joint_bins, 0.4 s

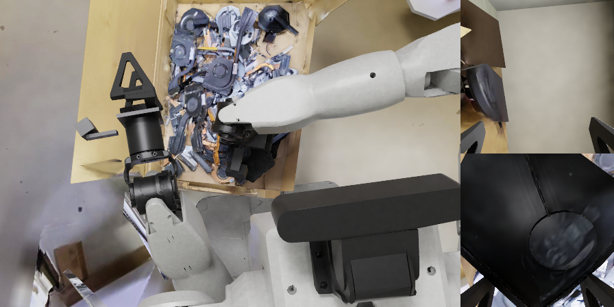R joints -63 -20 102 110 28 -24 94, 308 50 121, -8 -24 -97, 33 91 -26, 73. L joints -24 -9 8 -154 88 12 -40, 410 251 456, 100 5 -3, 4 -8 100, 89. Camera 178 121 1222, 9 -1 -100, -15 -99 0

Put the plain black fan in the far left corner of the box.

128 155 126 98 135 118 126 91 128 128 128 128 128 128 128 252
